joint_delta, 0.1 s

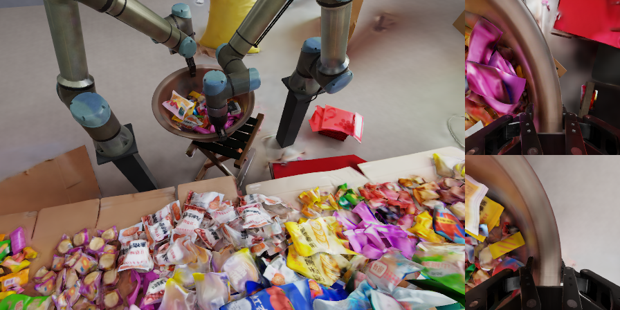R joints 201 -69 117 -139 -90 23, -306 -29 7, -1 0 -100, -100 3 1, 42. L joints 0 -69 119 -140 -90 3, 134 -39 3, 0 1 -100, 100 -3 0, 42. Camera 707 -215 833, -48 20 -86, 38 93 0

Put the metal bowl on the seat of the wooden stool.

R484503497502495485459 L515491509497500515461
